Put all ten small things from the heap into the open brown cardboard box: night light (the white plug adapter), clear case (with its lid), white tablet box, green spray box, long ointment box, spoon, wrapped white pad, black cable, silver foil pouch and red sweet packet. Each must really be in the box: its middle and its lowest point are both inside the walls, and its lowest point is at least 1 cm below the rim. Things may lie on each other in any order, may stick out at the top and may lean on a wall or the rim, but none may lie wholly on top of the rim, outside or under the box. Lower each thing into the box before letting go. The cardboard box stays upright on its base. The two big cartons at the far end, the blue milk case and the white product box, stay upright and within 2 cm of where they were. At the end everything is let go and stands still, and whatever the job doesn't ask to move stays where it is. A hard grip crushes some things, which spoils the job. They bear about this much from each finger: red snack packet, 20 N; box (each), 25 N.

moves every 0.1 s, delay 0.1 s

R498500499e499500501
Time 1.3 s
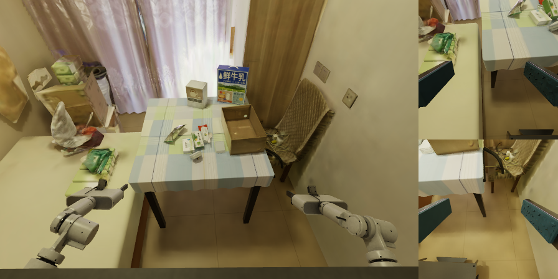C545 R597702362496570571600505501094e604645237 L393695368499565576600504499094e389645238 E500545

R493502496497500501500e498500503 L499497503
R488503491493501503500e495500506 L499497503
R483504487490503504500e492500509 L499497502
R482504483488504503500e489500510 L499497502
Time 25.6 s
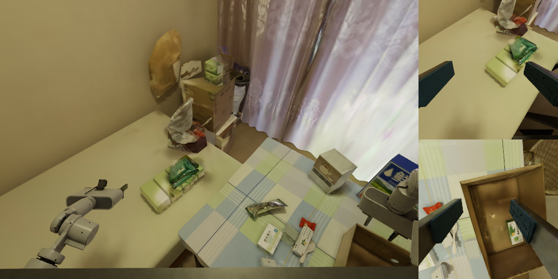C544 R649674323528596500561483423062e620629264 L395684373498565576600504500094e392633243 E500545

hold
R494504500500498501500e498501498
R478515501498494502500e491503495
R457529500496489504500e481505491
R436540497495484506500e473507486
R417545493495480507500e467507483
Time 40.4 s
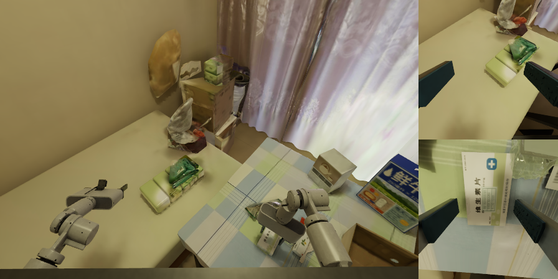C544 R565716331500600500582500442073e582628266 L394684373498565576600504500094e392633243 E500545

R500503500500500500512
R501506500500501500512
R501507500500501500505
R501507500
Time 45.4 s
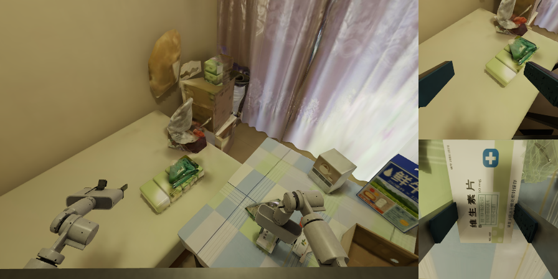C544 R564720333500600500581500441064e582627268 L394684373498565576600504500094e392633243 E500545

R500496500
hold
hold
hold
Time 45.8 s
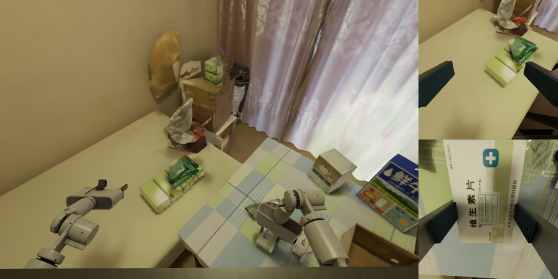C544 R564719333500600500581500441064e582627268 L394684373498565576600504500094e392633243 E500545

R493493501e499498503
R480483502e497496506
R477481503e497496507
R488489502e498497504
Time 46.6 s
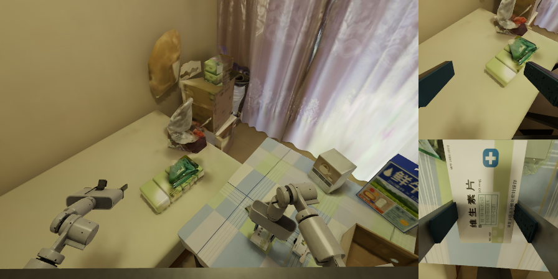C544 R557713333500600500581500441064e581626270 L394684373498565576600504500094e392633243 E500545

R507498501e501499501
R526492501498501498500e505500502
R551485501496502497500e511501504
R573477498494502496500e517502504
R588470491493503496500e521503504
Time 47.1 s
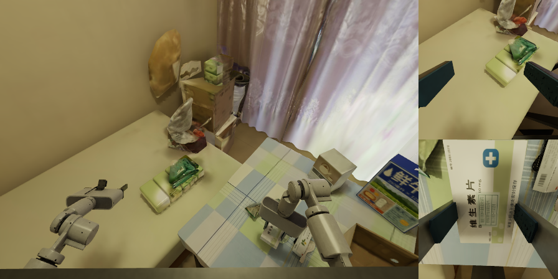C544 R571708333503600496580496441064e584627270 L394684373498565576600504500094e392633243 E500545

R596462482493505496500e525503503
R596456472494506497500e528503502
R589453465494506498500e529502502
R576453459495506499500e529501503
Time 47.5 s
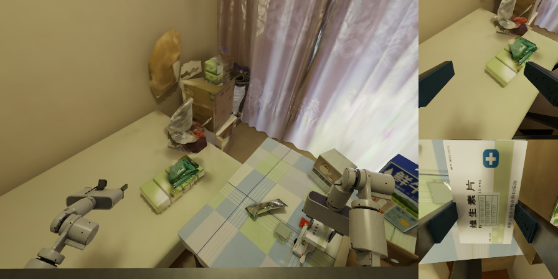C544 R611692325507599486577486437064e594628272 L395684373498565576600504500094e392633243 E500545

R562455459496506500500e527500502
R546461464498505501500e524499502
R530470473499504501500e518499501
R516483483e511499500
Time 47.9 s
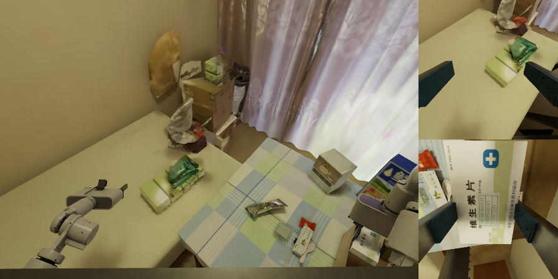C544 R635674310505598481572483433064e604629273 L395684373498565576600504500094e392633243 E500545

R506494493e504500499
R501498499
hold
hold
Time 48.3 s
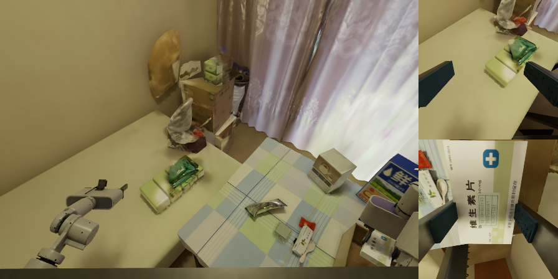C544 R637672307505598480571483432064e607629273 L395684373498565576600504500094e392633243 E500545

hold
R503503500e500500498
R510512501500498499500e502501495
R518523503501496498500e503503490
R525534503501495497500e505504485
R529543501502494497500e507505481
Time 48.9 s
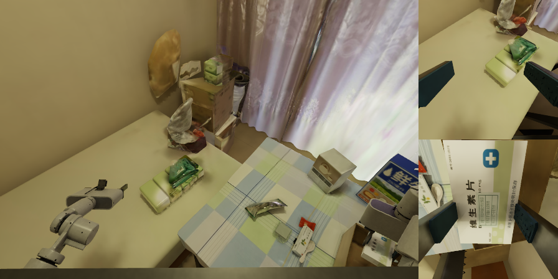C544 R643679308508598481573482435064e608629270 L395684373498565576600504500094e392633243 E500545

R530549499502494497500e508505479
R530552497503495497500e508504478
R528552494504496498500e508504478
R525551490503497498500e508503478
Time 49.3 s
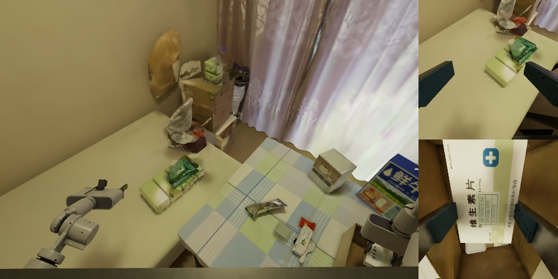C544 R655700308513598486578481440064e611631262 L395684373498565576600504500094e392633243 E500545

R523545488503498498500e508502481
R519537488503499498500e507501483
R514528489502500498500e505501487
R508516493e502500492
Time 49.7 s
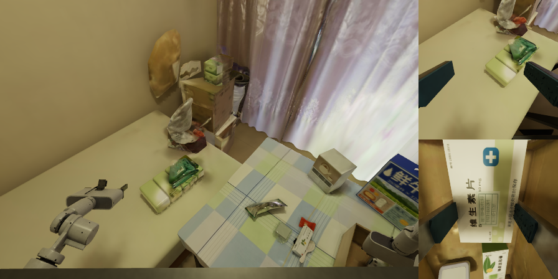C544 R664718303516598491579482441064e614632254 L395684373498565576600504500094e392633243 E500545

R503505498e501500497
hold
hold
hold
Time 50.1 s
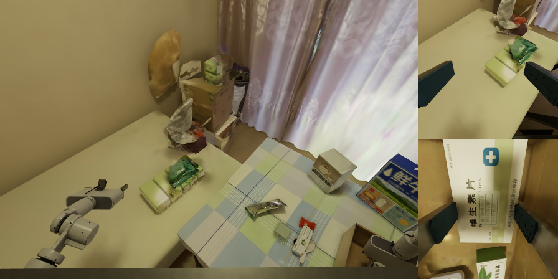C544 R666721302517598491578481441064e615633253 L395684373498565576600504500094e392633243 E500545

hold
R500500500501500500514
R500502500501500500514
R500495499500500500507
R500488500
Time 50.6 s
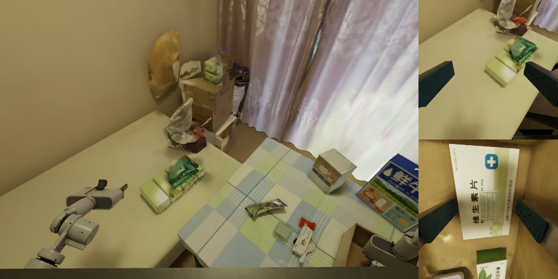C544 R666721302517598492578482441078e615633253 L395684373498565576600504500094e392633243 E500545

R500487500
R500493500
hold
hold
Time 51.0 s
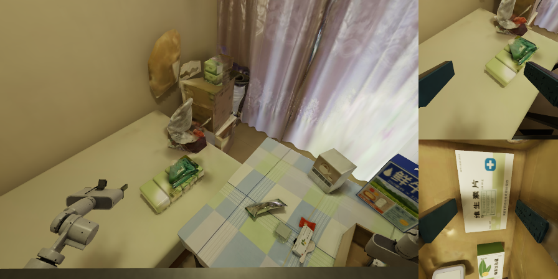C544 R666717302517598492578482441078e615633252 L395684373498565576600504500094e392633243 E500545

hold
R499491508501500501500e502499502
R495470526504499502500e507497508
R489447542507498503500e512495514
R484436546509498503500e515493518
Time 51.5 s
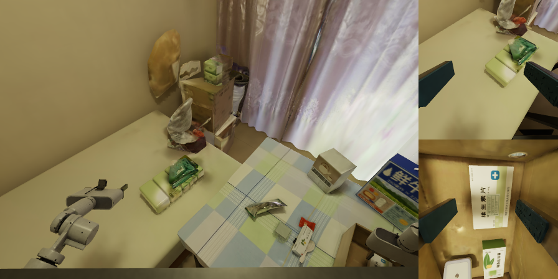C544 R664708309515599496579486440078e617632255 L395684373498565576600504500094e392633243 E500545

R483440538507497503500e514493517
R488460522504497502500e510494512
R495484508e504497505
R499497501
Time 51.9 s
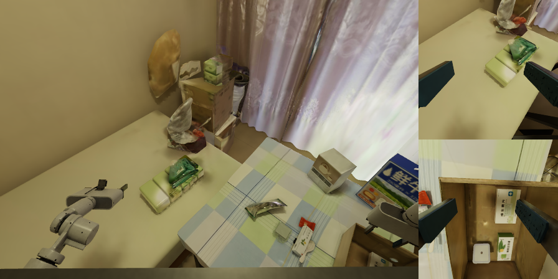C544 R658688322511599505582494442078e622630261 L394684373498565576600504500094e392633243 E500545

hold
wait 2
R475501522505498504500e490501506
R426498563514493511500e471501518
R413492570516491513500e467500520
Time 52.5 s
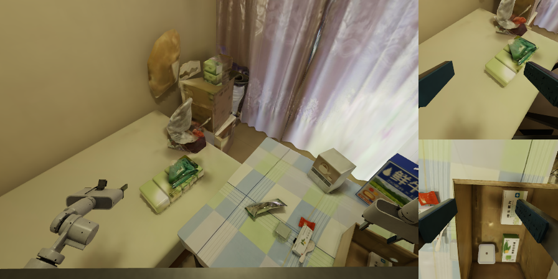C544 R650688329506599510583500444078e620630262 L395684373498565576600504500094e392633243 E500545

R453493536508495507500e483499511
R490498508
hold
hold
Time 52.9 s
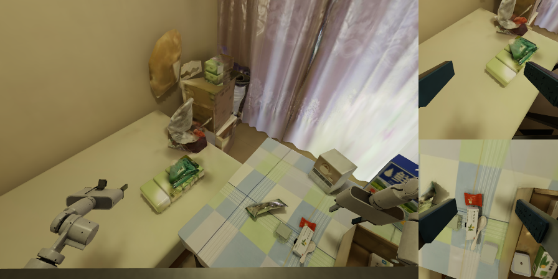C544 R632687343496598521586514451078e611630266 L395684373498565576600504500094e392633243 E500545

hold
R484515495500501505500e492503492
R449548481499504515500e473509476
R423569467498508521500e459511463
R434556468498508517500e465508468
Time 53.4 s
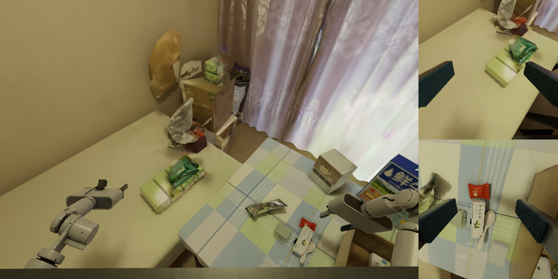C544 R619699338484597520581524447078e607632261 L394684373498565576600504500094e392633243 E500545

R469524483499504508500e484502485
R494504497
hold
hold
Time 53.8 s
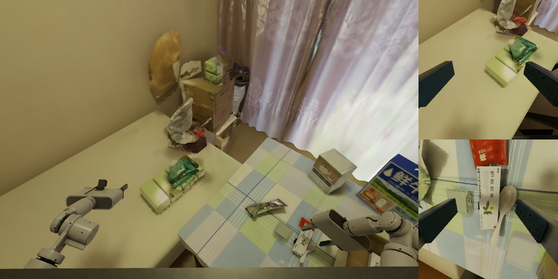C544 R606710331474595520575533442078e599634253 L394684373498565576600504500094e392633243 E500545

hold
hold
R499504501499500499474
R499509501499501499474
R499510501499501499483
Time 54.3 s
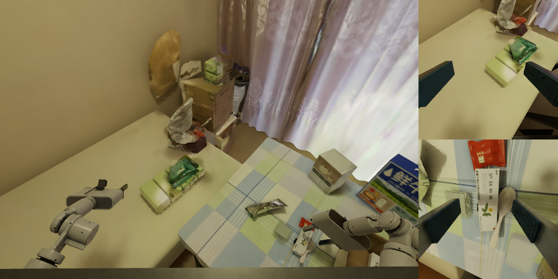C544 R607711331475595520575532442062e598634254 L394684373498565576600504500094e392633243 E500545

R499509501499500499495
R499507501
R499506501
R499506501
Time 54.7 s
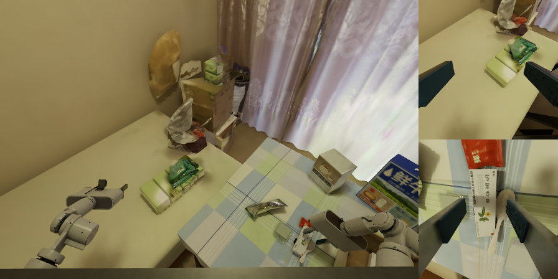C544 R607715332476595519575530441052e598633255 L394684373498565576600504500094e392633243 E500545

R498506501
R498505501
R499504501
R499504501
